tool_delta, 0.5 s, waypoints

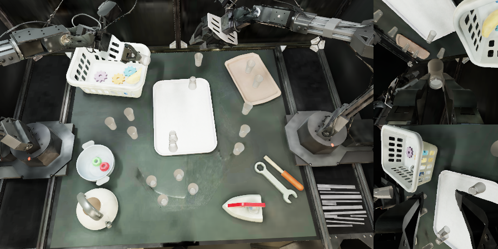R 38 636 574, -72 68 15, 69 70 18, 51. L -152 607 499, 66 68 33, -69 37 62, 25. Camera 842, 0 91 41, 100 0 0

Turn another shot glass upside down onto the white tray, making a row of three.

R530566543456498482501 L568456534450522462494
